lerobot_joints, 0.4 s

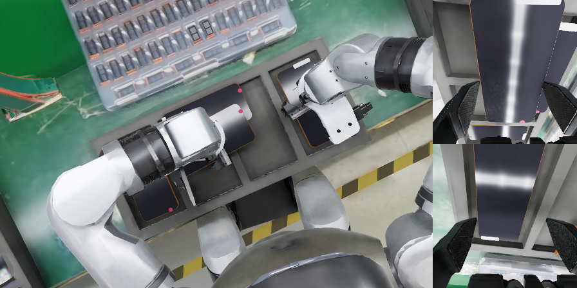R joints -111 -55 126 -7 -25 -35 32, 237 -136 64, 1 -1 -100, -23 97 -1, 81. L joints -104 40 -95 -13 87 -70 1, 222 61 75, 0 -2 -100, 99 15 0, 74. Camera 174 20 741, 6 4 -100, -32 -95 -6
{"right_j1.pos": -111.2, "right_j2.pos": -54.5, "right_j3.pos": 126.4, "right_j4.pos": -6.6, "right_j5.pos": -24.8, "right_j6.pos": -34.9, "right_j7.pos": 31.8, "right_grip.pos": 99, "left_j1.pos": -104.0, "left_j2.pos": 40.3, "left_j3.pos": -95.1, "left_j4.pos": -12.8, "left_j5.pos": 86.9, "left_j6.pos": -70.1, "left_j7.pos": 1.3, "left_grip.pos": 90}

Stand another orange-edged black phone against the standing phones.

{"right_j1.pos": -110.7, "right_j2.pos": -56.8, "right_j3.pos": 126.9, "right_j4.pos": -8.5, "right_j5.pos": -23.3, "right_j6.pos": -32.6, "right_j7.pos": 32.6, "right_grip.pos": 100, "left_j1.pos": -104.6, "left_j2.pos": 38.5, "left_j3.pos": -94.9, "left_j4.pos": -12.7, "left_j5.pos": 88.2, "left_j6.pos": -69.9, "left_j7.pos": 2.4, "left_grip.pos": 40}
